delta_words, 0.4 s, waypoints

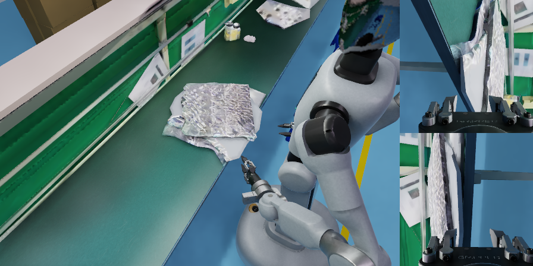R 415 1083 927, -86 34 38, 31 94 -14, 49. L 196 1068 719, -26 32 91, -9 -95 31, 49. Camera 1119, 0 77 64, 100 0 0

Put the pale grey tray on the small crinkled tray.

R open 1 L right 4 down 2 near 15 tipnear 1 open 1
